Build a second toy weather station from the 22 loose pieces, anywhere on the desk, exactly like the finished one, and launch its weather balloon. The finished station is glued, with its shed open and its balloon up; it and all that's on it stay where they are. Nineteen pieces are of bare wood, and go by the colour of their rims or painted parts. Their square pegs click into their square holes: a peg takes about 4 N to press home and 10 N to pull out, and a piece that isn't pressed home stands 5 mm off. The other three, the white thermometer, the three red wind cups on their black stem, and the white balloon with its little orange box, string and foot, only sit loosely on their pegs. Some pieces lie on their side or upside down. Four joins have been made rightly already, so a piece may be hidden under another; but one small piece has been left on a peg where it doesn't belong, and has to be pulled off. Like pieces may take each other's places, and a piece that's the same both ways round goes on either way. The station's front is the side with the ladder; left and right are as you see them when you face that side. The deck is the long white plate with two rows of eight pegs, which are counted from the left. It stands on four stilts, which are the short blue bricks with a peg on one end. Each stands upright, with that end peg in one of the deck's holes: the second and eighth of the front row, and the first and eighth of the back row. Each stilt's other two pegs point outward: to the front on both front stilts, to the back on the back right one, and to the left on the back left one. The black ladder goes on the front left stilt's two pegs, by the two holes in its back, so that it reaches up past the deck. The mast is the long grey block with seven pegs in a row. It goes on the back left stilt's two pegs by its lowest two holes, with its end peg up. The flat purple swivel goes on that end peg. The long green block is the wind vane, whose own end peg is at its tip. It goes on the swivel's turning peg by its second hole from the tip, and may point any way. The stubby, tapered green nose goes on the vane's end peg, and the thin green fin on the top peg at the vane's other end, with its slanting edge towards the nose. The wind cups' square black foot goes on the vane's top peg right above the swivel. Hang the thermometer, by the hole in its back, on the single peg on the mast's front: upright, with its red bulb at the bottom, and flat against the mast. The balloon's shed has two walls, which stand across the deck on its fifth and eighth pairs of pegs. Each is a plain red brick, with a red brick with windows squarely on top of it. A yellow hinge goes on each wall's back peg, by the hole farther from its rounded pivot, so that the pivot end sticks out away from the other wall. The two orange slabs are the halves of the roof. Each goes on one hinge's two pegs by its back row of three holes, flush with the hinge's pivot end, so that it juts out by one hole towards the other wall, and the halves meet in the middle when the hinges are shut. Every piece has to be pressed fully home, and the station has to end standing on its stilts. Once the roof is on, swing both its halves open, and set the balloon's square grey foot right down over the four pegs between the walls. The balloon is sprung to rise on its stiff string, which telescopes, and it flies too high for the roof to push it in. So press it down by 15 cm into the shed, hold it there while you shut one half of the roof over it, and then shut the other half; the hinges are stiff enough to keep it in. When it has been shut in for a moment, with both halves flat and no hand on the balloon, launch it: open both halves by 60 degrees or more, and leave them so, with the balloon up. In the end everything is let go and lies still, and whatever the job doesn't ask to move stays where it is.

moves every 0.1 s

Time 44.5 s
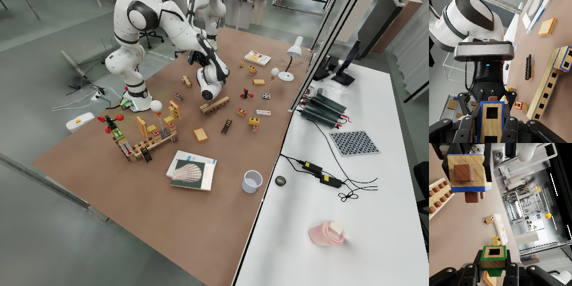C554 R526672530535516592533406504032e425568476 L498668529545515412466594498032e483574668

hold
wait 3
L507492509
L514485518
L525472533
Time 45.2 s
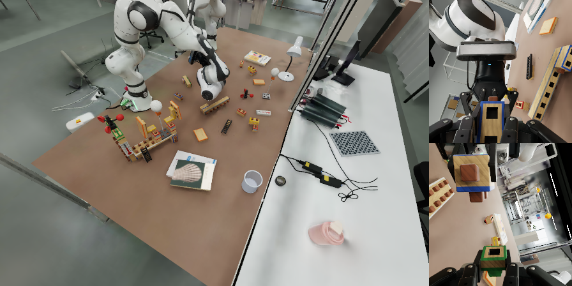C554 R526672530535516592533406504032e425568476 L500666530546515412466594498032e484572670

L534462546
L541453558
L544449567
R496498490 L544448571501500503490
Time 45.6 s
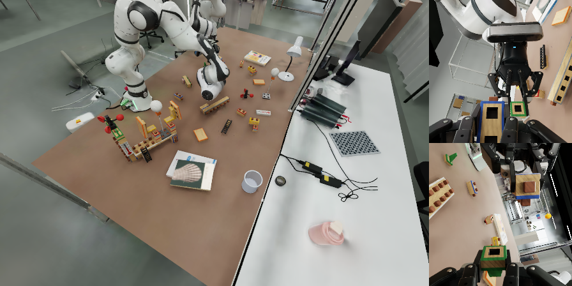C554 R526672530535516592533406504032e425568475 L512653542546513412468595497032e490562683

R492497480 L543449573501501504490
R486494473498500498490 L542450573501501504490
R480490469497499497490 L542451572501501503490
R475487489490497492490 L542451571
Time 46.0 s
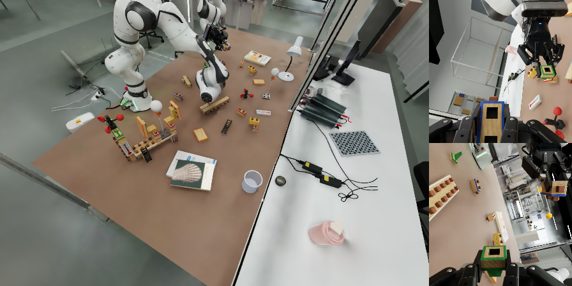C554 R525672523535518592530405507032e424567474 L525638560546514412467594497032e498552705

R471484509484495488490 L541451570
R467483532477493484490 L539452569
R465483546472491482490 L538452568
R463483552469489481490 L534457562
